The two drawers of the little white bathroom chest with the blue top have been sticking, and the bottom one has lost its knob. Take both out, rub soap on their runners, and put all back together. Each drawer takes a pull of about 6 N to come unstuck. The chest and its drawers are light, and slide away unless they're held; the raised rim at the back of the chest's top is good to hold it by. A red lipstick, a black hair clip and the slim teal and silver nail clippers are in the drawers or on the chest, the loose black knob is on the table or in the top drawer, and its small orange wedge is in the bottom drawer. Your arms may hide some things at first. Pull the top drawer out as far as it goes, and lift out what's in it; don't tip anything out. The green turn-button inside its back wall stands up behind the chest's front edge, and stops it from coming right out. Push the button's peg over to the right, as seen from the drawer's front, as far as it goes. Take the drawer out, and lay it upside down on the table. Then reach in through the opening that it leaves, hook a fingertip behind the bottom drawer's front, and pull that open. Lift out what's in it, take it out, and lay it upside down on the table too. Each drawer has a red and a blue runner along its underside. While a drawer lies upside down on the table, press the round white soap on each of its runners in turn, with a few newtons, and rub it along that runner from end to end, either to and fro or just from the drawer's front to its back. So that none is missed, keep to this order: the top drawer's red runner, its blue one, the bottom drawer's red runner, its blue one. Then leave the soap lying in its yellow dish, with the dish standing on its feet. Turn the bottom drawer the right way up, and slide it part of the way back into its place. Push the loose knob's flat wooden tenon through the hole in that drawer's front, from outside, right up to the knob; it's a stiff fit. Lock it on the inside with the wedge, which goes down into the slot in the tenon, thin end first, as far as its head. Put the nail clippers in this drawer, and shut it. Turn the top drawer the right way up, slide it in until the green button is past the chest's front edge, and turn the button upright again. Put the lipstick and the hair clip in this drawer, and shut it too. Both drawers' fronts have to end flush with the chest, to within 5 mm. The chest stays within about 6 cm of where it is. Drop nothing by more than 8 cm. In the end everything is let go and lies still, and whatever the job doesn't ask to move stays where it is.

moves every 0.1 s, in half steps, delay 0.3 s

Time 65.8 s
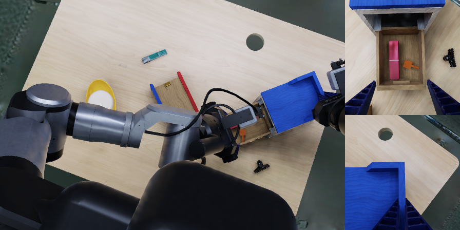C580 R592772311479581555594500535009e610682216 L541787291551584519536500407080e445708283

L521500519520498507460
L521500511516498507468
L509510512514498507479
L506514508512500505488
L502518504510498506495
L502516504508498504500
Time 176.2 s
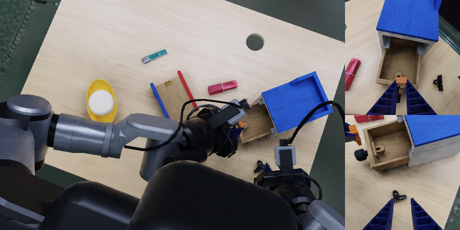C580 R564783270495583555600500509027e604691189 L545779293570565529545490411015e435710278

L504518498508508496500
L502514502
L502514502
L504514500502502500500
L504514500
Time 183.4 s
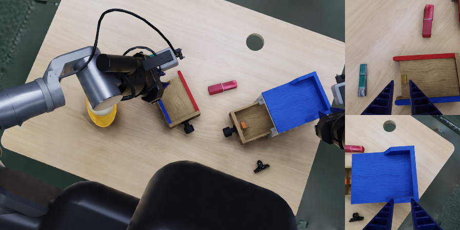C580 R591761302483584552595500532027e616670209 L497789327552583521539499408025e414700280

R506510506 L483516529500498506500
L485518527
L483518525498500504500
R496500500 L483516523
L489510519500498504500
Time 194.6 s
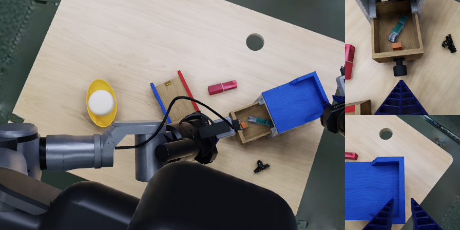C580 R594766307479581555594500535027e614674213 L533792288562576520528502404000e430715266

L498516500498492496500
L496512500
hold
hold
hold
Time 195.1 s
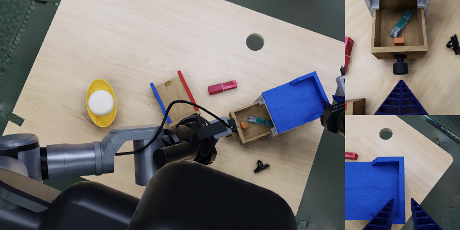C580 R594766307479581555594500535027e614675213 L533795288563574523534500406000e431717262

R496514510 L506506506
R491528520 L512514509500498500500
R495532520 L508508508
R499528518 L502502504
R502516510500500498472
R504506502500500498472
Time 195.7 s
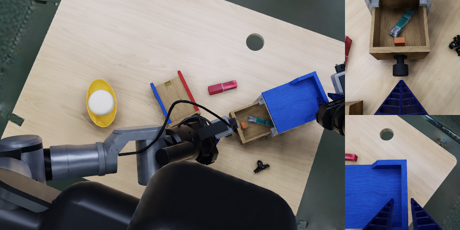C580 R592771310479581555594501535027e612678216 L535797289562574524535500406000e432717262

R504500500500502500487
R502500500500502500492
R502500500500500500492
R502500500500500500492
R502500500 L510498504
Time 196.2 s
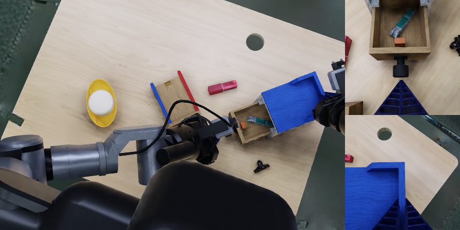C580 R592772311480581555594500535009e611680217 L535797289562574524535500406000e433717262

R500500500 L520496507
L532494510
L535494512
L539496514
L539500516
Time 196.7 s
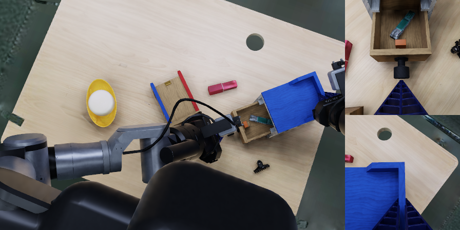C580 R592772311480581555594500535009e611680217 L538797290562574524536500407000e436717263

L541500516
L541500516
L535500514
L525500511
L522500509e525490523
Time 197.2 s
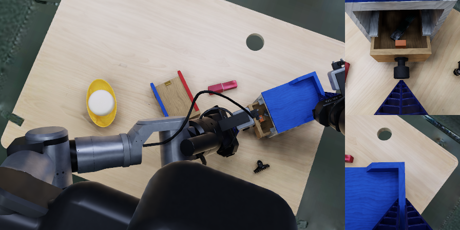C580 R592772311480581555594500535009e611680217 L549796294562574524536500407000e446717267

L524498507e525488525
L514500505
L510496500
R500502498500500500518 L494474494
R500502498500500500518 L485460489
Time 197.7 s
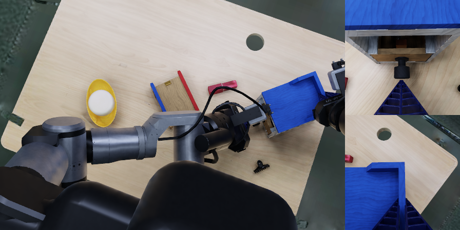C580 R592772311480581555594500535009e611680217 L553797297561575524536501407000e451715270

R500500500500500500513 L485470489
R505470486 L477468489
R509438472 L469458488
R509456482 L480472491
R498488496 L496492494
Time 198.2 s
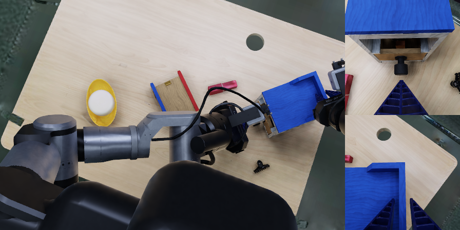C580 R592770310480581555594500534025e612678217 L550790295562574524535501406000e447715271

L498502498
L496502498
L496502498
L496502498
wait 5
R481488489500498500517 L474494509
R459476480500498500517 L445486519500498500500
R453472478502496500508 L439486523
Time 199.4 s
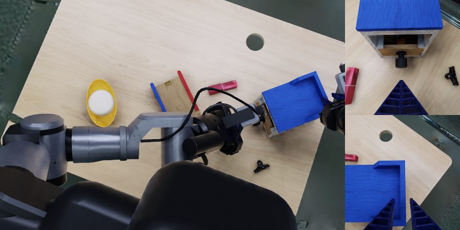C580 R593765308480581555594500535025e614674213 L548786294563574524535500406000e440714272

R445490481502496500513 L445484519
R439510481500498500513 L443482519
R429516481500498502507 L441482521500498500500
R458508490 L469488511
R456506490500498500513 L469488511
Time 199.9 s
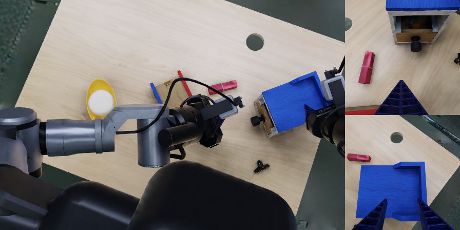C580 R581762303479581555593499536053e615674210 L532783299562575525536501407000e428711274

R447512487500498498513 L453486516
R427516482500496502507 L437486525
R458510490 L467490512
R457510488500498502513 L467490512
R447514485500500500513 L453484516498498498500
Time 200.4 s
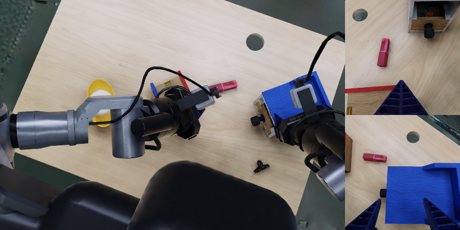C580 R566765299478581555593500537065e611682210 L518780304561575525537501407000e416704276

R429516479500498502507 L437484525
R459510486 L467490510
R458514492500498500511e476536497 L467490512
R444520495500498498511e464548502 L453484516
R428522493500498502506 L437486525
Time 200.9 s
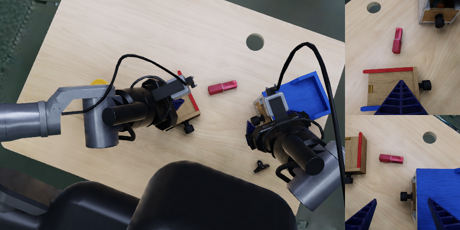C580 R554768296477580555593501538078e606690210 L508777308561575526539500408000e406696277

R434526503500498500506 L441484521500498500500
R437534509500498500505 L441484521e464456496
R443534515 L443484521
R445534519 L441486523
R445534523 L439486523
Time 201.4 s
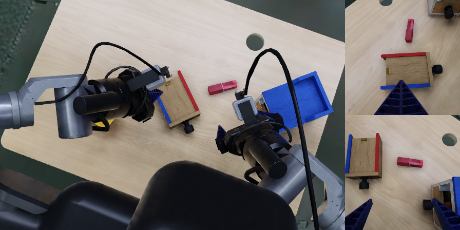C580 R538774297476580555592500539092e596701213 L493773313561575526539499408000e398685278

R445536523500498500500 L437488523500498500500
R469522513 L463492516
R469522513500498498507 L490500506
R455530522500498498507
R445532521
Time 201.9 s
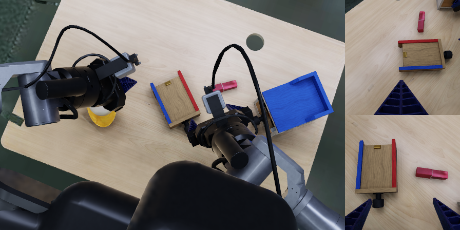C580 R524781301475580555592501540092e584709219 L479770318561575526540499408000e392674279

R471520515
R475516513
R475518515
R473516513
R482514509
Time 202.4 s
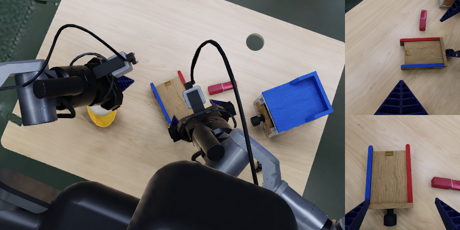C580 R514787306476580555592500540099e575712224 L479770318561575526540499408000e391673279

R484510507
R488510507500498500500
R490508508
R490508506
R488508505
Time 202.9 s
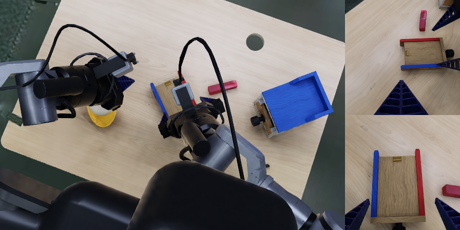C580 R508791308475580554592501540099e569713227 L480770318561574526540499408000e391673279

R490508508
R496504506
hold
hold
hold
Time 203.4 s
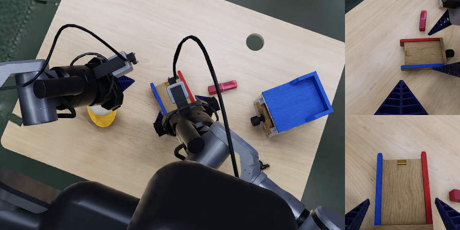C580 R506792309475580554591501541099e566714229 L480770318561574526540499408000e391673279

R495518514502498498500
R491534524
R489542525
R491542528500498498500
R495528518
R502514508
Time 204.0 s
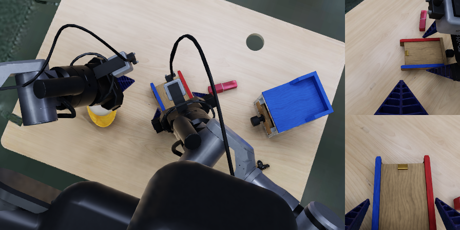C580 R504797313475580555591500541099e562713231 L480770318561574526540499408000e391673279

R500506502500500498460e503492514
R498502500500500500460e505492512
R502500500500498500460
R502500500500498500460
R502500500500500498460
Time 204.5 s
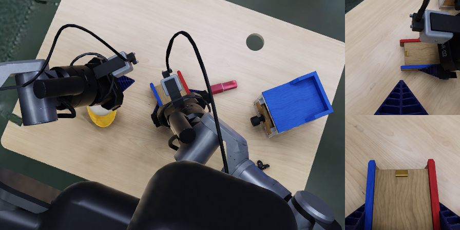C580 R503801315475580555591500542088e558712235 L480770318561574526540499408000e391673279

R500472500 L508494494490492492514
R500444500 L517488487481482481512
R502446502495506516490 L517488487477480477519
R506462500491512530490 L515490487475480477512
R516470501488516531490 L513490489477480479517
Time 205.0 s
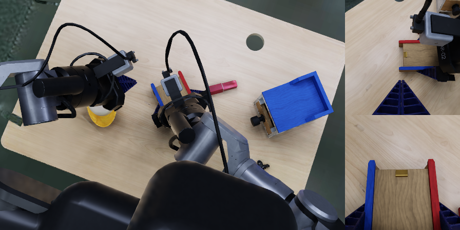C580 R503795314474581553591502541088e563711235 L483768316567570524547486413013e392673279

R512468499486516533490e548484500 L515490489477482479512
R514470499486514531490e546482500 L515490487475482479518
R516468503489514529490 L515490489477482479513
R512468503488516531490 L517490487475482479516
R514470501486516531490 L517490485473482479511
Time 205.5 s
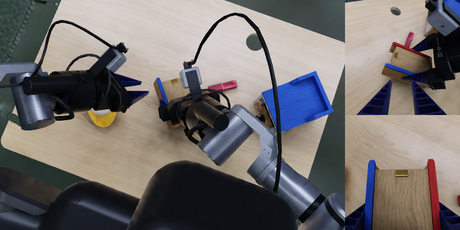C580 R507788313458577548591533526088e574708234 L488765312577560522555457429041e392672281

R514472497486516531490 L519488485475482479515
R516470501488518531490 L519490485473482481510
R516472499490518532490 L519490485471484481513
R516472499490518532490 L519488487473484479509
R516474497490520532490 L519488485473484481512
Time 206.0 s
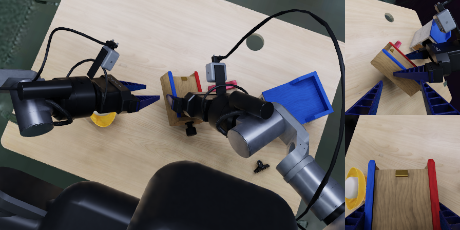C580 R509780313443568546579561507088e582706230 L493761309584549523554430453065e394673283

R518474499491522530490 L519490483471484481508
R518474497491522530490 L519490483471486481510
R514470499492520532490 L517490485471486481507
R516472499492522532490 L519488487471488481508
R518476499493524530490 L519488485469488480505
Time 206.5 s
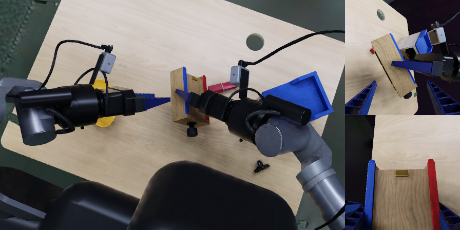C580 R513773312434555552557581488088e585707222 L498758305589539523543412481083e396676284

R516476497495524530490 L521488485469490482507
R514472499495524530490 L521490485469490482505
R514472499492524532490 L521488487469488480507
R514470499494524532490 L519488485469488480505
R514476497495522528490 L515490485471490483507
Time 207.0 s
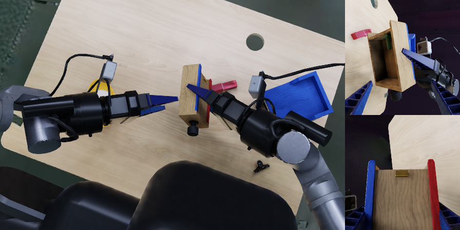C580 R517766311433540563528592472088e583711211 L504754301593529523527404513094e399680284

R510478496497518522490 L513494487475492487505
R508480498497514518490 L510496490480492491500
R504488500500508510490 L504498494490496494500
R506488502500508510490 L502498496
R506484500497510514490
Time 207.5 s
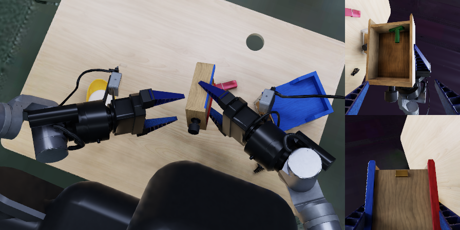C580 R519761310437529572504594466088e579714202 L508752298594522525512407535102e400684283

R508484498497512516490
R508484498497512516490
R506490500500508510490
R502494502
hold
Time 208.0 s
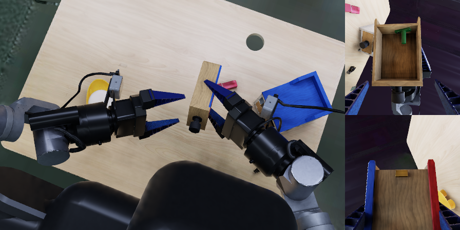C580 R521759310440524576491593464088e576715199 L508752298594521525511407535102e401685283

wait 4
L502502500
L506506502500498498500
L532510510
L553512517
L553506519
